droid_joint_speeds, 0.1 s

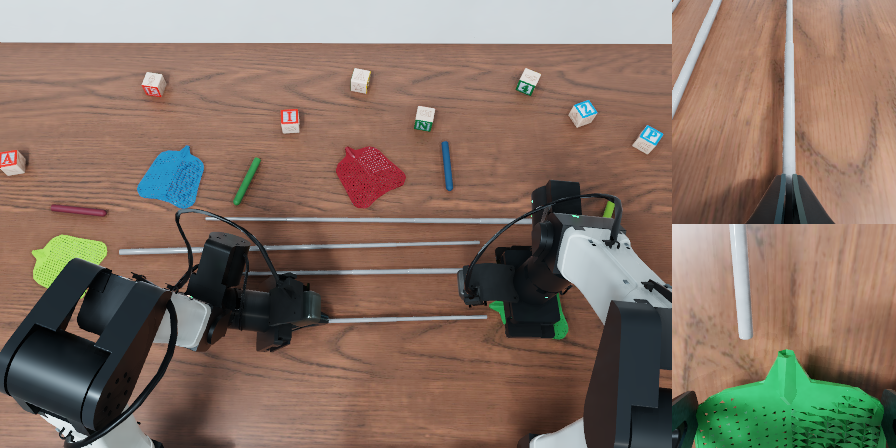R joints -5 95 49 -45 -6 -97, 252 -259 35, -1 10 -99, 100 2 -1, 86. L joints -21 105 28 20 55 52, 230 25 27, 2 -86 -51, -100 -2 -1, 6. Camera 3 -16 893, 41 2 -91, 1 -100 -2

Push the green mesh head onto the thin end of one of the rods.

[-0.02, -0.12, -0.15, 0.04, 0.00, -0.01, 0.17, 0.00, 0.00, 0.00, 0.00, 0.00, 0.00, 0.98]
